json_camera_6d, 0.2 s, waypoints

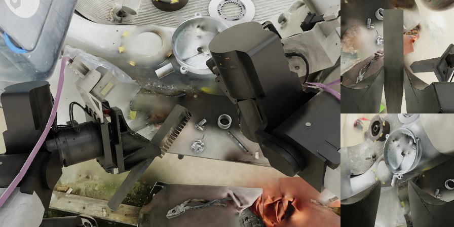R 94 -85 566, 9 -58 81, 63 66 41, 40. L -34 53 606, 87 -21 45, 50 26 -83, 27. Camera 685, -6 -42 -90
{"right": {"position": [0.094, -0.085, 0.566], "rotation": [0.771, -0.473, -0.426, 0.631, 0.660, 0.408], "gripper": 0.040}, "left": {"position": [-0.034, 0.053, 0.606], "rotation": [-0.058, -0.941, -0.335, 0.497, 0.264, -0.827], "gripper": 0.027}}

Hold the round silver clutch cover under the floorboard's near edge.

{"right": {"position": [0.087, -0.088, 0.587], "rotation": [0.741, -0.469, -0.481, 0.631, 0.731, 0.260], "gripper": 0.036}, "left": {"position": [-0.054, 0.056, 0.618], "rotation": [0.130, -0.849, -0.513, 0.568, 0.487, -0.663], "gripper": 0.000}}
